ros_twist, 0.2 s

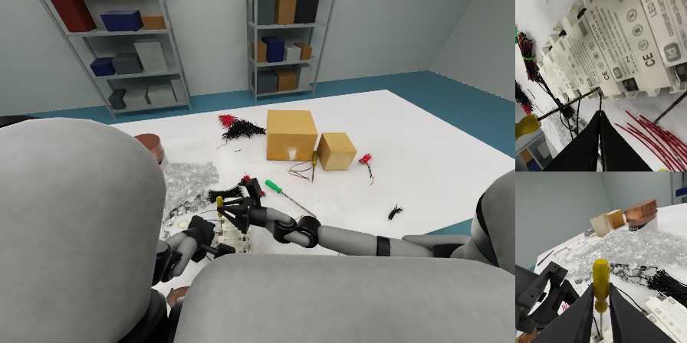R 349 165 110, 22 97 -2, 90 -22 -37, 17. L 303 201 43, 57 -18 -80, -72 37 -59, 2. Base. Camera 61 58 573, 69 1 -73, 2 -100 1

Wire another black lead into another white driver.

right_twist: {linear: {x: 0.000, y: -0.002, z: 0.000}, angular: {x: 0.00, y: 0.00, z: 0.00}}
right_gripper: {position: 0.000}
left_twist: {linear: {x: -0.006, y: -0.013, z: -0.002}, angular: {x: 0.01, y: 0.02, z: 0.03}}
left_gripper: {position: 0.000}
cmd_vel: {linear: {x: 0.000, y: 0.000}, angular: {z: 0.00}}
